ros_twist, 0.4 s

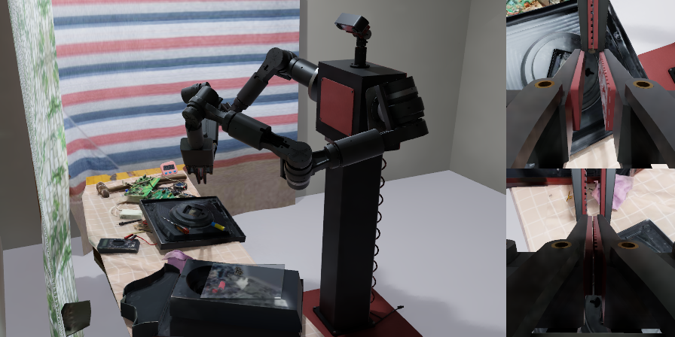R 501 -12 213, 26 72 -64, 94 -34 -1, 1. L 512 16 208, -22 -61 -76, -94 34 -1, 11. Camera 936 1676 867, -32 -88 -34, -94 34 0

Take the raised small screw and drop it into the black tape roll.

right_twist: {linear: {x: 0.000, y: 0.000, z: 0.000}, angular: {x: 0.00, y: 0.00, z: 0.00}}
right_gripper: {position: 0.000}
left_twist: {linear: {x: 0.007, y: 0.023, z: 0.020}, angular: {x: 0.00, y: 0.00, z: 0.00}}
left_gripper: {position: 0.014}
